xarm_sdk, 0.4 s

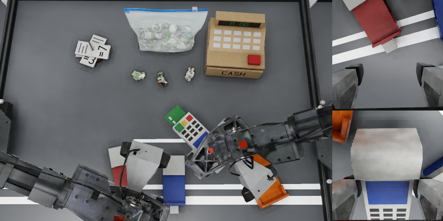R -22 -110 51, 14 13 -98, -70 72 -1, 55. L -141 69 107, 15 11 -98, -28 -95 -15, 61. Camera -158 -16 826, 28 1 -96, 0 -100 -1
right.set_servo_cartesian([-22.1, -110.3, 50.5, -179.6, 11.3, -135.8])
right.set_gripper_position(721)
left.set_servo_cartesian([-141.4, 68.8, 106.8, -171.1, -6.3, -17.6])
left.set_gripper_position(806)

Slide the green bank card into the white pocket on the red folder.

right.set_servo_cartesian([-22.5, -110.0, 52.9, -179.8, 11.6, -135.7])
right.set_gripper_position(188)
left.set_servo_cartesian([-109.9, 54.9, 134.7, -175.1, -0.9, -34.8])
left.set_gripper_position(810)
